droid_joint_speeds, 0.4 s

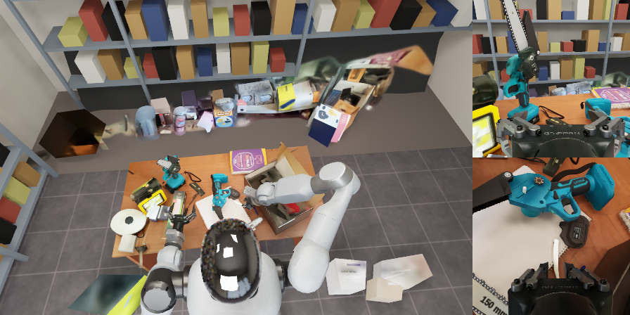R joints 35 58 -111 107 88 -21 9, 455 -79 61, 29 33 -90, 90 -42 13, 25. L joints 108 -74 -35 -129 -16 14 -2, 428 227 177, 96 -12 -25, -13 -99 0, 102. Camera -140 -8 1393, 56 -3 -83, -8 -100 -1

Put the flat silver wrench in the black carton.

[0.01, 0.03, -0.04, -0.01, 0.02, 0.04, 0.01, 0.74, 0.00, 0.00, 0.00, 0.00, 0.00, 0.00, 0.00, 0.00]
